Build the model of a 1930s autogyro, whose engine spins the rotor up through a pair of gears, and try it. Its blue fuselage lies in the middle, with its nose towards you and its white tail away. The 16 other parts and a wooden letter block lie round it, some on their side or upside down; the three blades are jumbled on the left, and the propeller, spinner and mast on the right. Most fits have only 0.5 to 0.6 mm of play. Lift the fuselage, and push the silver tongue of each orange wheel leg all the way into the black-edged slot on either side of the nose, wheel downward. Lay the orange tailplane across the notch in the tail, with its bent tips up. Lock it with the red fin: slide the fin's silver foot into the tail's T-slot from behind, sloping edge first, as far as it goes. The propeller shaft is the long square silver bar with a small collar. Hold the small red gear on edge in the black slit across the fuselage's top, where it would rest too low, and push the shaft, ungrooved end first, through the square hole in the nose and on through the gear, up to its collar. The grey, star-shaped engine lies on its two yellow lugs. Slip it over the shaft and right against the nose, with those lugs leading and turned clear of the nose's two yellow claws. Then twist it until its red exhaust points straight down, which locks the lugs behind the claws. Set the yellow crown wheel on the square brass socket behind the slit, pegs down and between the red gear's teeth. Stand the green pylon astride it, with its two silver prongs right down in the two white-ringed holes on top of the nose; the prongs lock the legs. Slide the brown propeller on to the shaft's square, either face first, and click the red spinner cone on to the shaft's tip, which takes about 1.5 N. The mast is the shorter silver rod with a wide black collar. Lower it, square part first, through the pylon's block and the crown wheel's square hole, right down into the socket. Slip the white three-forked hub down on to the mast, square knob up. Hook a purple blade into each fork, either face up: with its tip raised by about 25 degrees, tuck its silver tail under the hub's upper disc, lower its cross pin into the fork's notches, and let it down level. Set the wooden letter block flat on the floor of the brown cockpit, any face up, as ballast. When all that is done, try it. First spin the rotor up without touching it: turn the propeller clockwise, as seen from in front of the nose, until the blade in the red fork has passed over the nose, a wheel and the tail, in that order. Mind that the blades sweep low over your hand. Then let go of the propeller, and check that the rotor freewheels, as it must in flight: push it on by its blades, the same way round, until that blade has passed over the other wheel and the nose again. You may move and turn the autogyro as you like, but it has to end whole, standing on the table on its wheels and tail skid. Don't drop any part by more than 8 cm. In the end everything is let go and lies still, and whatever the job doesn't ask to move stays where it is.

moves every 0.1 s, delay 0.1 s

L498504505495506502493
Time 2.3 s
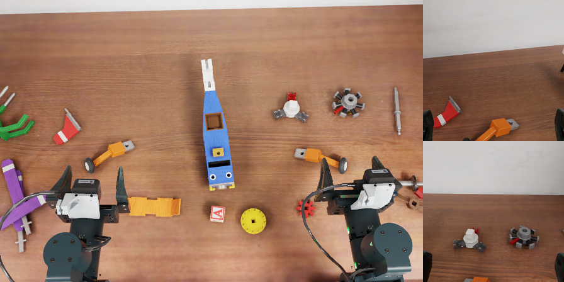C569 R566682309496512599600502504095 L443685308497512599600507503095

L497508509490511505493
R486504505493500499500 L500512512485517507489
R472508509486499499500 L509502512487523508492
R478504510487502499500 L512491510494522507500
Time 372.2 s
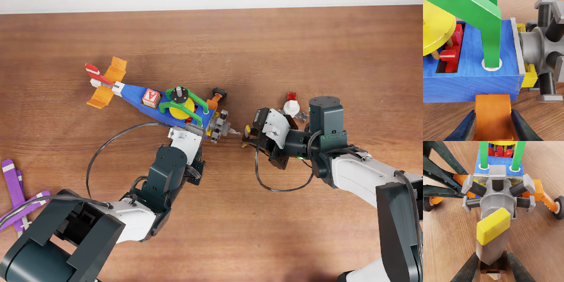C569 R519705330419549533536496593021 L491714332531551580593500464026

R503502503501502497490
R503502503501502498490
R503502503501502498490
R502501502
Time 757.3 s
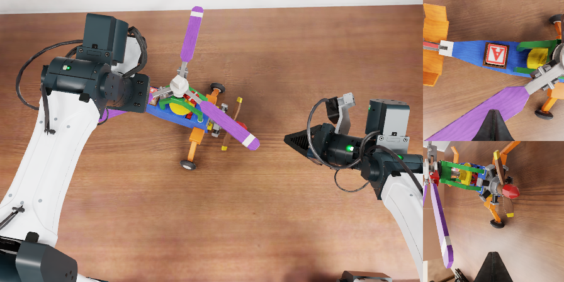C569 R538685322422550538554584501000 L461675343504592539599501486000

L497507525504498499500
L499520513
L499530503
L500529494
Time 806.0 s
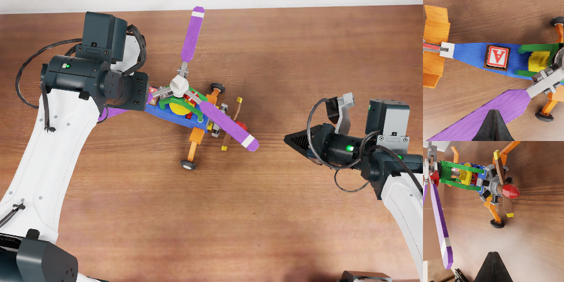C569 R538685322422550538554584501000 L461675343505591541599501486000

L498508524504499499500
L500521513
L500529503
L501529493
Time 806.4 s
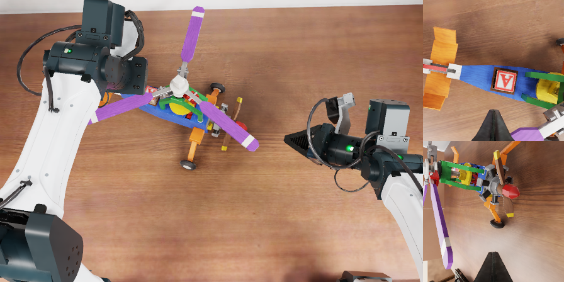C569 R538685322422550538554584501000 L460679351504590544599501489000

L501524487
L503513477499502500500
L506498470501503500500
L512487466503505499500
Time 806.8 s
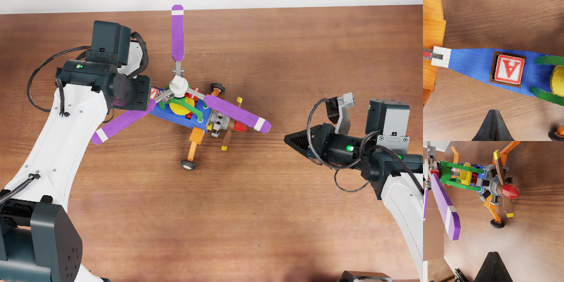C569 R538685322422550538554584501000 L459690345504592538599501488000

L518482467505507499500
L522486471504508499500
L522489475503508499500
L520491480503507499500
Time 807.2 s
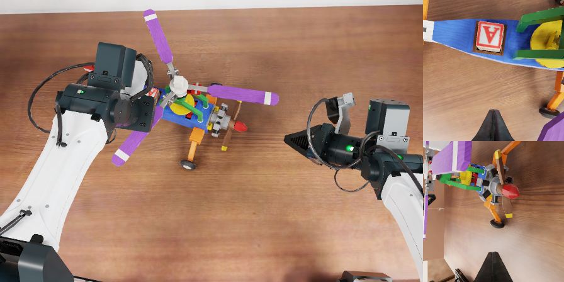C569 R538685322422550538554584501000 L463688336506592540599501483000

L518491483503507499500
L518490486503507499500
L518490487503507499500
L516481489503506499500
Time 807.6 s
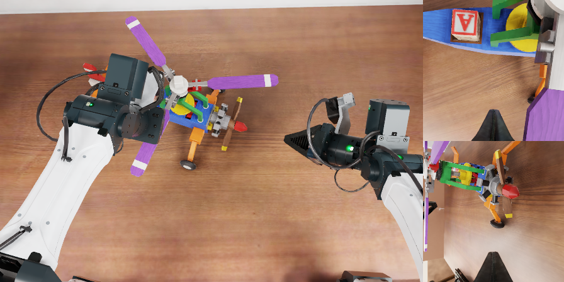C569 R538685322422550538554584501000 L469688331509592539597501476000

L513472490503505499500
L509460494503503499500
L508447501506502498500
L507454504507502497500
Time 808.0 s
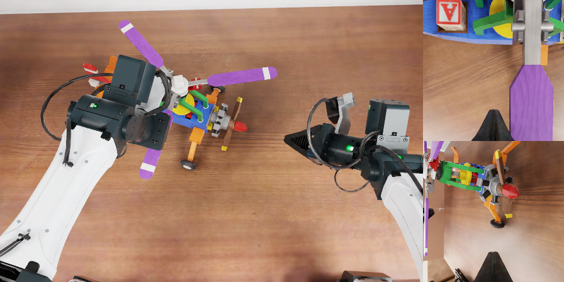C569 R538685322422550538554584501000 L470684328509593536596501473000

L506469503506502498500
L505481500504502499500
L505483500504502499500
L505483500504502498500
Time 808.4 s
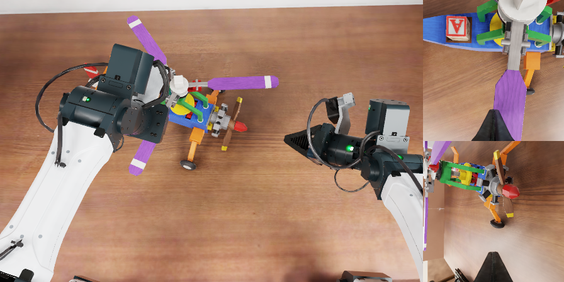C569 R538685322422550538554584501000 L471678329510592538596501473000

L505483500504502498500
L505486500504501499500
L503489499503501499500
L502494499
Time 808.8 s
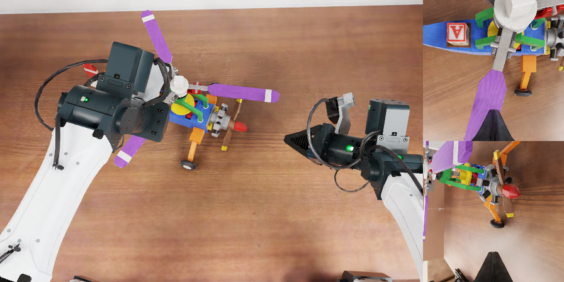C569 R538685322422550538554584501000 L472675329511591540596501472000

L500498500
hold
hold
hold
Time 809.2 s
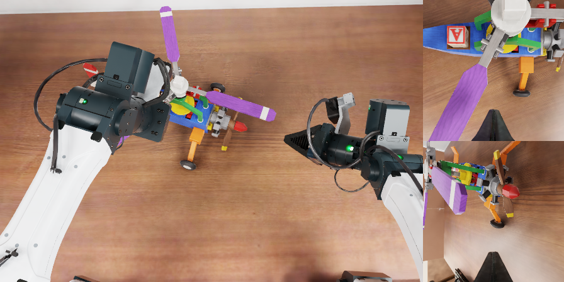C569 R538685322422550538554584501000 L472674329511590541596501472000

hold
hold
hold
hold
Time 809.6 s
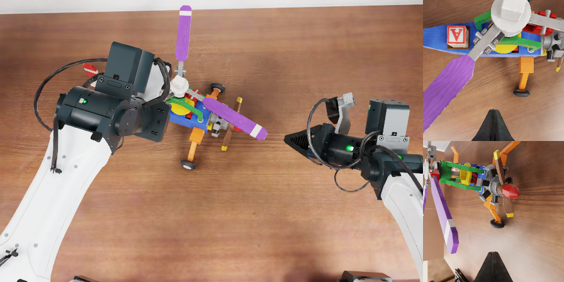C569 R538685322422550538554584501000 L472674329511590541596501472000

hold
hold
hold
hold
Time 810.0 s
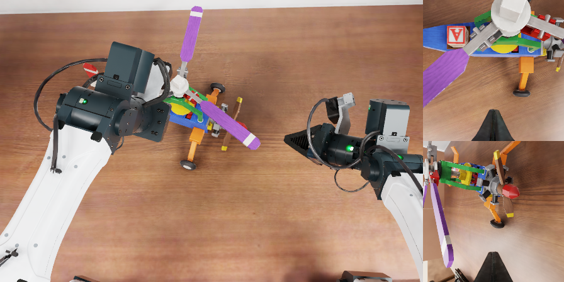C569 R538685322422550538554584501000 L472674329511590541596501472000

hold
hold
L492490508500497500500
L484479517500494500500
L480485525501493500500
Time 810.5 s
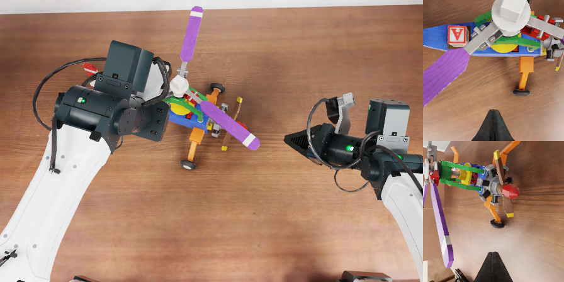C569 R538685322422550538554584501000 L471672329511590542596501473000

L480501526499493500500
L483514520497494501500
L487513517497496501500
L491512514499497501500
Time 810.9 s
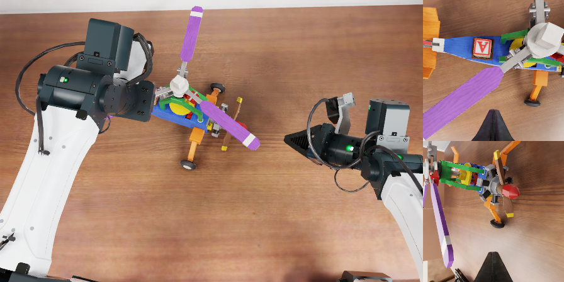C569 R538685322422550538554584501000 L465669336508590543598501481000

L493511512499497500500
L494513510
L494516509498498501500
L494517508498498501500
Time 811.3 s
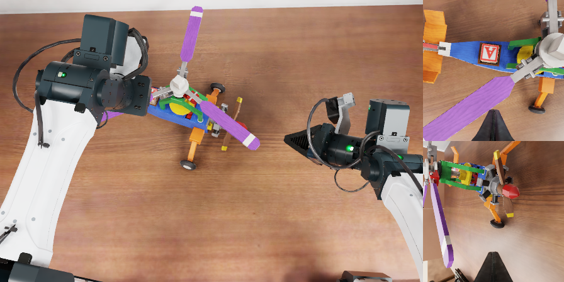C569 R538685322422550538554584501000 L463670339507589544599501483000

L494519506497498501500
L493522504495498501500
L494522502494498501500
L496521500495499501500
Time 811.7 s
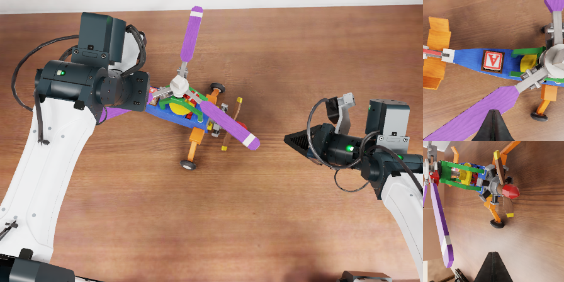C569 R538685322422550538554584501000 L462671341506589546599501485000

L497519500495499501500
L497518499495499501500
L497517499495499501500
L497517499495499501500
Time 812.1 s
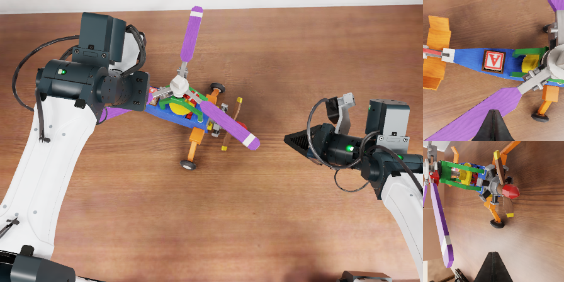C569 R538685322422550538554584501000 L462671341506589546599501485000

L497515499496500501500
L498510499
L499504500
hold
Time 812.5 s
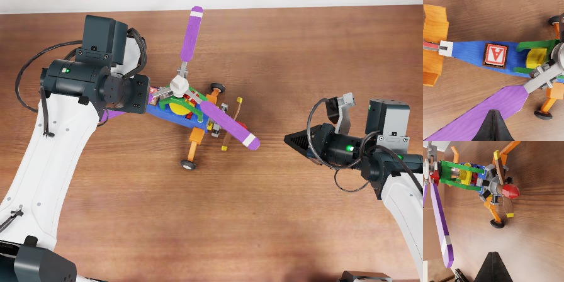C569 R538685322422550538554584501000 L461675341505590542599501485000

hold
hold
L498489511500499500500
L495479522500498500500
L495491527
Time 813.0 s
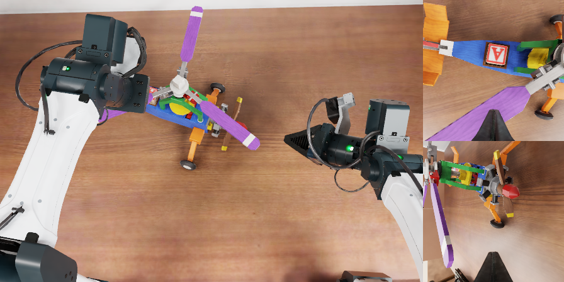C569 R538685322422550538554584501000 L461675342505591540599501486000

L497507525504498499500
L499520514
L500528504
L500528494
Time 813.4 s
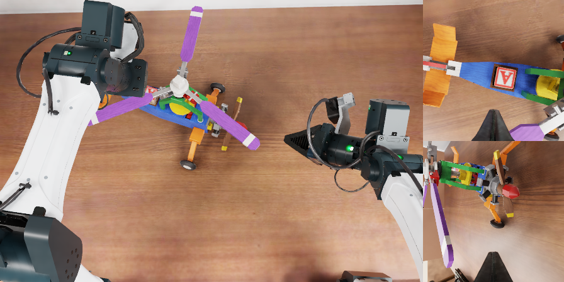C569 R538685322422550538554584501000 L460678350504590544599501488000

L501524490
L503513480499502500500
L506499472501503500500
L511487468504505500500
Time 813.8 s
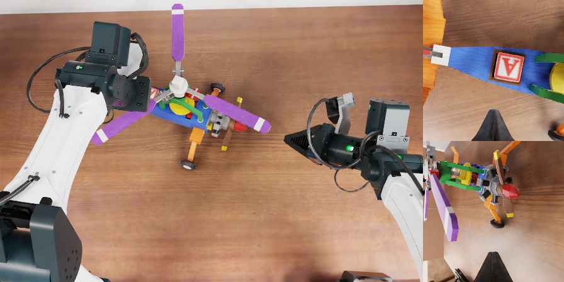C569 R538685322422550538554584501000 L459690344503593538599501488000

L517482469506507499500
L521485472505508499500
L521489475503508499500
L520491481503507500500
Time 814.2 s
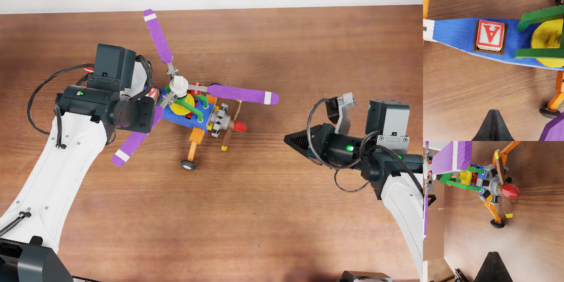C569 R538685322422550538554584501000 L464688335506591540598501482000

L518490485503507500500
L517490487503506499500
L517489488503506499500
L515480489502506499500
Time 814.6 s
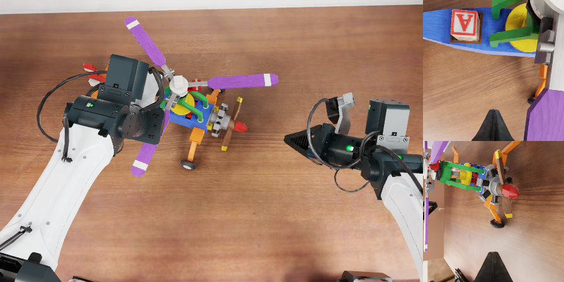C569 R538685322422550538554584501000 L469688331509591540597501476000

L512471491502505499500
L509458496504503499500
L508445503507502498500
L507455504507502498500
